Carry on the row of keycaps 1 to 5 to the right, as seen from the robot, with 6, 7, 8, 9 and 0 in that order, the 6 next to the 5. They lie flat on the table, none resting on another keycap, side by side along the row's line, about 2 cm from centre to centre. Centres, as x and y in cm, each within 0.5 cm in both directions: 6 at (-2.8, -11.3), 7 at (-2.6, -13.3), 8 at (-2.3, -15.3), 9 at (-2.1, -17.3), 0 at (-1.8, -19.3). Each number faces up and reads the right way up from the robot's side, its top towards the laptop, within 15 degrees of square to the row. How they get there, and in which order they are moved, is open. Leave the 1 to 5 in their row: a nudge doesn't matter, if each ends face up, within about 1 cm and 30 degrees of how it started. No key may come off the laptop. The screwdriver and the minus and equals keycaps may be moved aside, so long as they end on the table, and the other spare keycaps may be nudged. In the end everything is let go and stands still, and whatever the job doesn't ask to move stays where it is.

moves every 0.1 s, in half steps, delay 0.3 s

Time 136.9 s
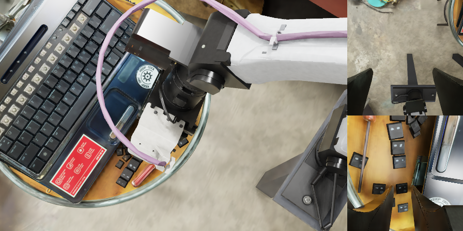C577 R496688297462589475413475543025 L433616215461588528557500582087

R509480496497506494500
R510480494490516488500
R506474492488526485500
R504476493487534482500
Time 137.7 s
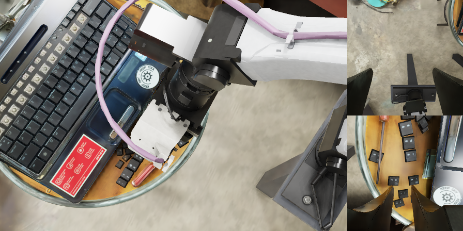C577 R501683295468591473418488556025 L433616215461588528557500582087

R489510499500510496500
R486510502
R494516499
R500520496497502492500
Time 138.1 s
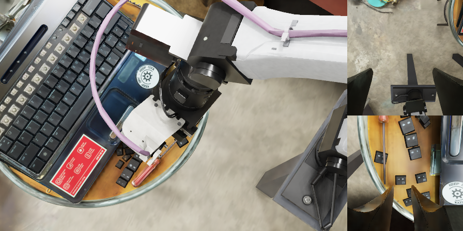C577 R502684294470591473423493563025 L433616215461588528557500582087

R505520494498502490500
R505518494498502490500
R504512493499502493500
R503512495499500493500
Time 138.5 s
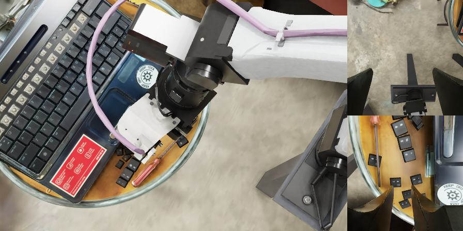C577 R501685295470592473424493564025 L433616215461588528557500582087

R503510495498500495500
R503510495
R500506496
R501504498
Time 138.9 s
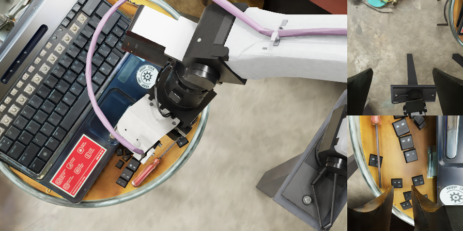C577 R501686295471592473424495564025 L433616215461588528557500582087

hold
hold
hold
R504510497498500495500
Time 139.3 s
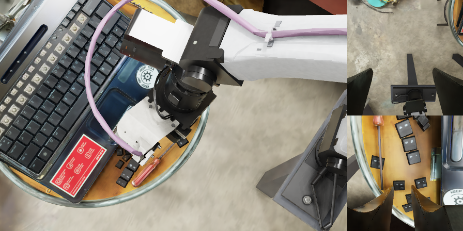C577 R501687294472592473423496564025 L433616215461588527557500582087

R506520497497500492500
R508522497497500489500
R506518497497500492500
R504510497
R504510497
